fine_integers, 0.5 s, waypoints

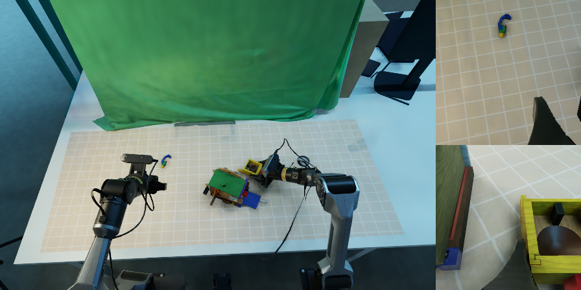R 433 -122 18, 43 75 -51, 87 -48 2, 61. L 277 257 253, 54 -8 -84, -15 -99 0, 32. Camera -112 33 1027, 56 0 -83, -2 -100 -2
43344,-12152,1799,-20357,-12187,-11803,6068,27747,25679,25323,29619,-2209,8754,3176

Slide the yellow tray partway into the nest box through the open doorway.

42815,-12813,6418,-20129,-12254,-11923,1964,30635,19325,24213,29502,-3521,7357,3852
